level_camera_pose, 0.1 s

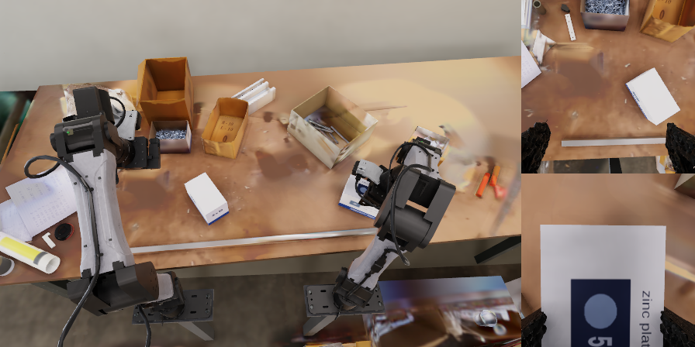R 326 849 464, -36 92 14, 43 3 90, 70. L -285 617 428, 0 89 45, 100 -2 6, 94. Camera 912, 1 85 53, 100 -1 0
R581712366464592514543503590070 L429654357500589545600498506094

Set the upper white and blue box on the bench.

R582712367465592516543501590094
